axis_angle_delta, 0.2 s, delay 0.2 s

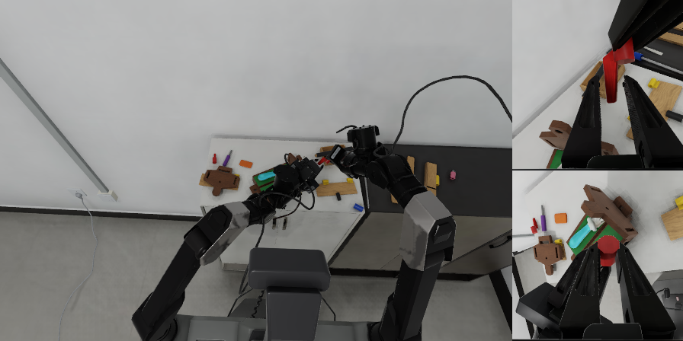R 446 -162 218, 62 33 -71, -27 -76 -59, 15. L 439 -127 197, 72 -68 -12, -68 -67 -30, 21. Camera -84 50 927, 56 2 -83, 3 -100 0

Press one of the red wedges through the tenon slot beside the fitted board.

right rotation: 0.39 -0.91 0.15 0.1; gripper: 0.0
left position: -1.0 1.0 0.1; rotation: -0.18 -0.33 0.93 0.1; gripper: 2.1
